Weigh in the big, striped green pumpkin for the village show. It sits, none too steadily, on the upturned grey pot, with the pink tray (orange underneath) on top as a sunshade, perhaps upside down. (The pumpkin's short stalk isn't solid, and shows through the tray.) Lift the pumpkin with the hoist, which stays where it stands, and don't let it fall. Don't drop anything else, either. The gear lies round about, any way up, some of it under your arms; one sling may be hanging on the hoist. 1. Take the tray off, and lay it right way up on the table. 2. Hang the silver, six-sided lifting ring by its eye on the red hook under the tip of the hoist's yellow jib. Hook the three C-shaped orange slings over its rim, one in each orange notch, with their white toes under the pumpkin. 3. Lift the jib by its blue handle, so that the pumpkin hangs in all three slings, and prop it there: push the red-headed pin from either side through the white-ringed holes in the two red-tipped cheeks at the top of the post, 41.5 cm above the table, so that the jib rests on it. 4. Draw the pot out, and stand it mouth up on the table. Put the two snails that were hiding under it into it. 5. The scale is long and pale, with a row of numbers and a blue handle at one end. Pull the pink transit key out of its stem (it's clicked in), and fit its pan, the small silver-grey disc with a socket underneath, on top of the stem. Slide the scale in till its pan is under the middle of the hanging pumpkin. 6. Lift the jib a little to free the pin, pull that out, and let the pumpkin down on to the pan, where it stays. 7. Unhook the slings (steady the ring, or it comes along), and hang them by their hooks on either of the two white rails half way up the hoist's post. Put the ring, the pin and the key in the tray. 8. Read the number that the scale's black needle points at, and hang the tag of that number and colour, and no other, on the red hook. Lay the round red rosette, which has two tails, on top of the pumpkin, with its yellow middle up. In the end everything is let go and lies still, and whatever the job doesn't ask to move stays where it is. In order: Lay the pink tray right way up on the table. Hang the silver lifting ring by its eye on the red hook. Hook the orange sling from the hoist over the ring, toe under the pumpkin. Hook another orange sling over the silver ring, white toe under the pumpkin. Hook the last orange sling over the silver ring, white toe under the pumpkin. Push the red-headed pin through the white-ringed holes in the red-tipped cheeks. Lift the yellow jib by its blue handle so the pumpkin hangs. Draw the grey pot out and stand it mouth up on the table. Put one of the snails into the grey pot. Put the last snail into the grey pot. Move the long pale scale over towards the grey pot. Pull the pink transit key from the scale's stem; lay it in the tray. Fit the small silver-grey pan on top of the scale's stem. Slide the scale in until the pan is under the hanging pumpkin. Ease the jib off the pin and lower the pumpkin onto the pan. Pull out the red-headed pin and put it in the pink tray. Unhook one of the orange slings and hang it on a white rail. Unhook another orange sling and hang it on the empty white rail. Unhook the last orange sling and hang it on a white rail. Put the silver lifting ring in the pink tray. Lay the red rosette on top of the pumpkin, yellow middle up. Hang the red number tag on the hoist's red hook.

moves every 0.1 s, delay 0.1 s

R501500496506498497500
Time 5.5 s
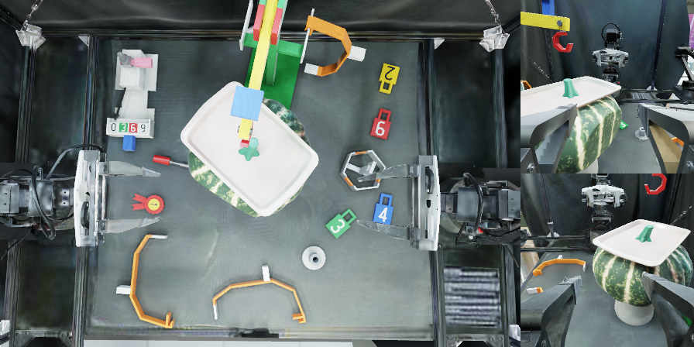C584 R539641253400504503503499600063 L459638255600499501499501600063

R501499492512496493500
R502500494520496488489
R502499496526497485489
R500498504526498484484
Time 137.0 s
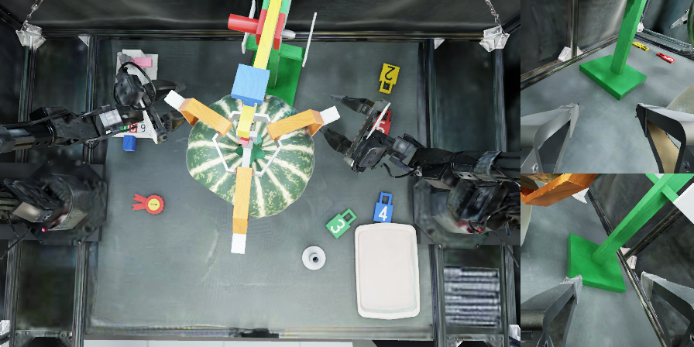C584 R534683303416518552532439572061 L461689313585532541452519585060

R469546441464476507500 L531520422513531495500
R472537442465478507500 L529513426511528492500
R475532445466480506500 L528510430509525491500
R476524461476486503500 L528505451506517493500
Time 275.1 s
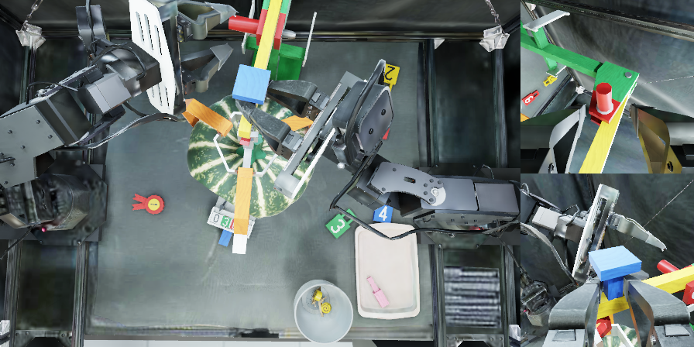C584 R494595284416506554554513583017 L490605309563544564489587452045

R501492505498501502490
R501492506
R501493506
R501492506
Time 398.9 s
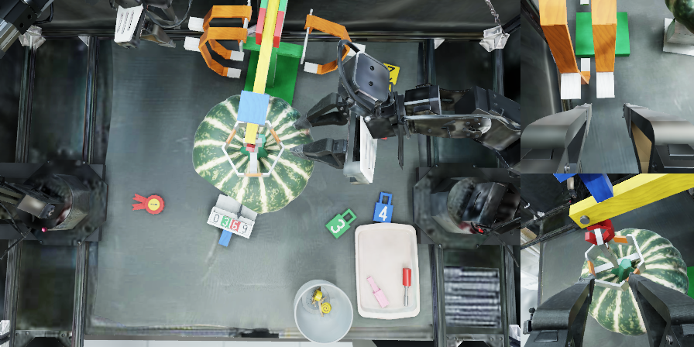C584 R510624276414551499515527595035 L456668338552585488521502598032

R482497498523489506500 L502495502
R478502498513494505500 L502495502
R485500499505498504500 L502495501
R492494499501500504500 L501496500
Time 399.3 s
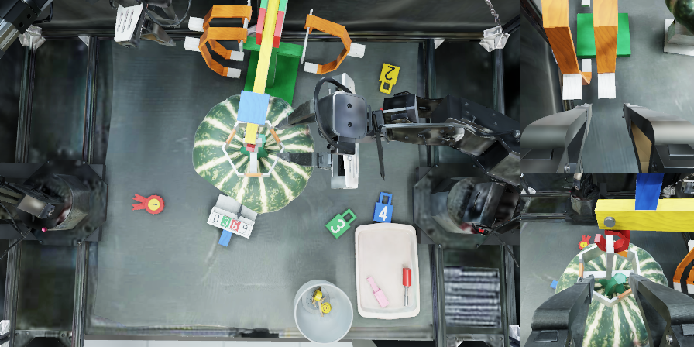C584 R505627275413550499499501600035 L456667338552585488521501598032

R497489500499501504500 L501497500
R498488501499501504500 L501497500
R499488501499501504500 L501497500
R498488500500501504500 L501498500
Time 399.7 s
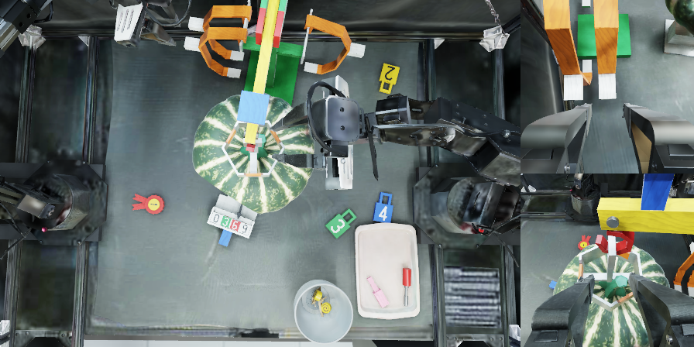C584 R503628275413550498498500600035 L456667338552584488521501598032

R499488500500501504500
R499488501499501504500
R499487501499502504500
R499488500499502503500
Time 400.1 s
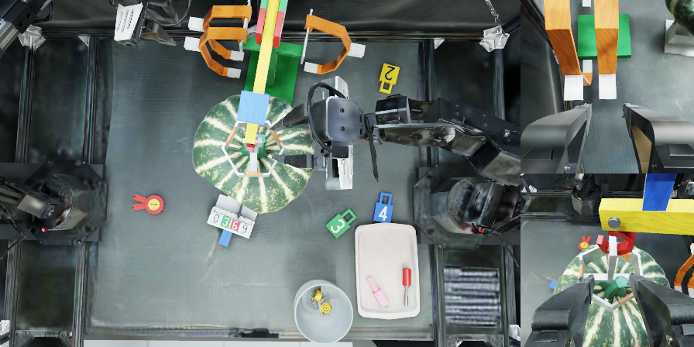C584 R503628275413549498498499600035 L456667339552584488521501598032

R499488501499501503500
R499487500499501504500
R499486501500501504500
R499486501500501504500
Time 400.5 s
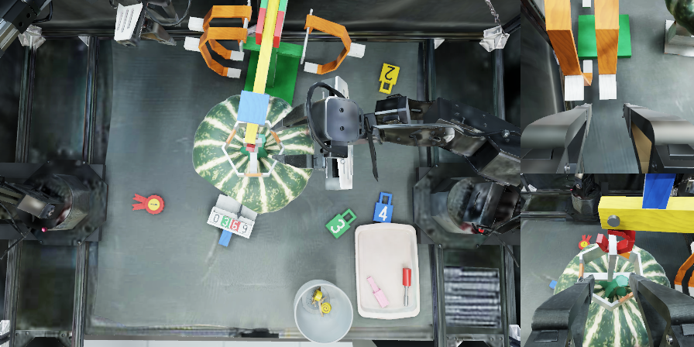C584 R503629275413550498498500600035 L457667339553584488521500598032

R499486501500501504500
R496492501499502503500
R493496500499502503500
R493498501499502502500
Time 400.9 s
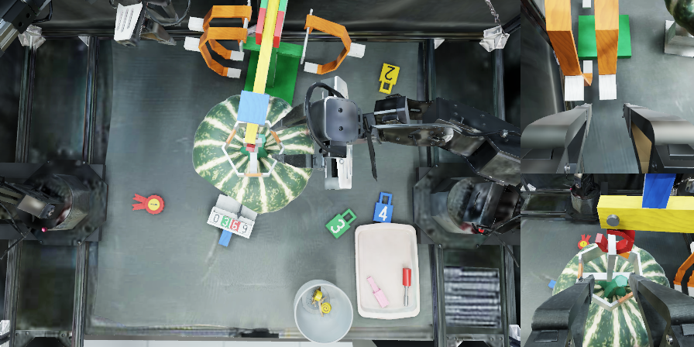C584 R503629275413550499498499600035 L457667339553584489521500598032

R493497500
R494497500
R494495500498501503500
R494495500498501502500
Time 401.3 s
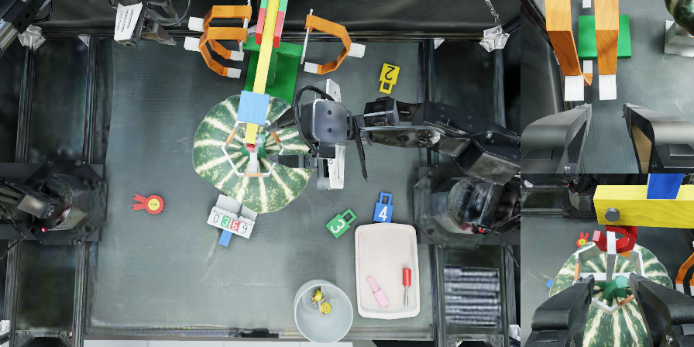C584 R501633275414551499498500600035 L457667339553584489521500598032

R494495500
R496491500500501503500
R497488499500501504500
R498486500499501504500
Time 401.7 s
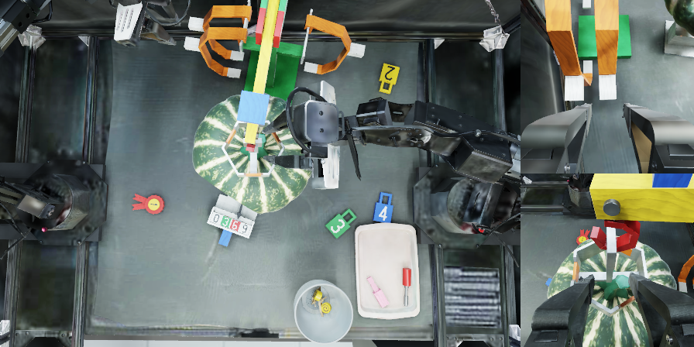C584 R500635275415553498498500600035 L457667339553584489521500598032

R498487500499501504500
R498487501499502504500
R498487500499502504500
R498487501500501504500
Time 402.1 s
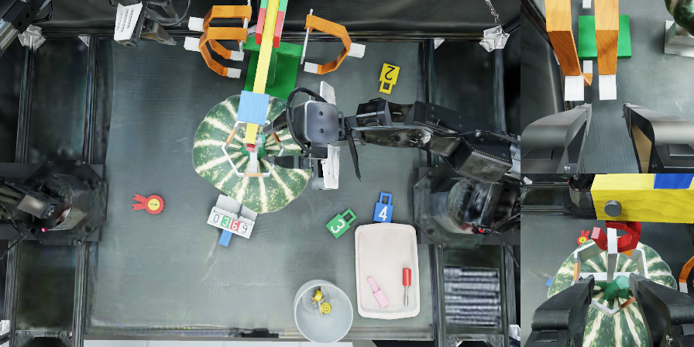C584 R500635275415553498498501600035 L457667339553584489521500598032

R498486500500501504500
R498487500499501504500
R498487500499501504500
R498487500499502504500
R499488501499502503500
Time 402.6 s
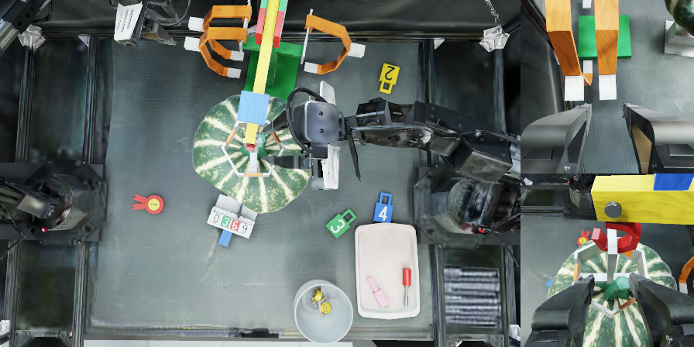C584 R500635275415552498498501600035 L457667339553584489521500598032

R499488500500501503500
R498487501500501504500
R498487500499501504500
R498487500499501504500
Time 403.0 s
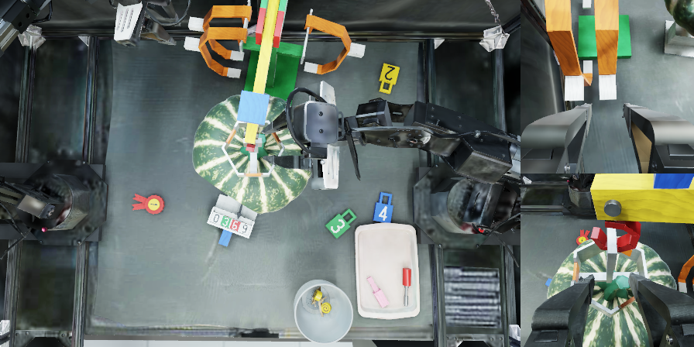C584 R500635275415553498498500600035 L457667339553584489521500598032

R499486501499502504500
R498487501499502504500
R498487500499501504500
R498487500500501504500
R498488500499501503500
R498487501499502504500
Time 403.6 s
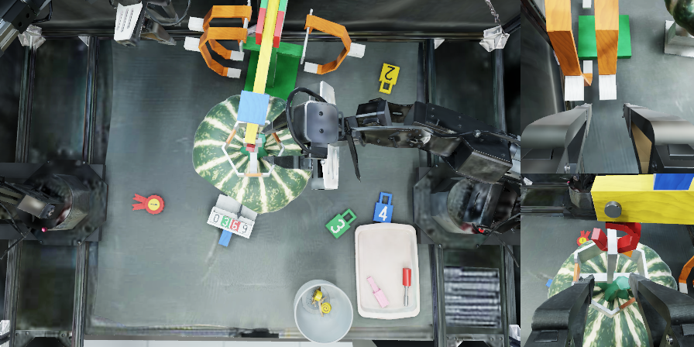C584 R500635275415552498498501600035 L457667339553584489521500598032

R499486501500501504500
R499486501500501504500
R499487501499502504500
R493483500499502506500
R488480500499502508500
R487483499499502507500
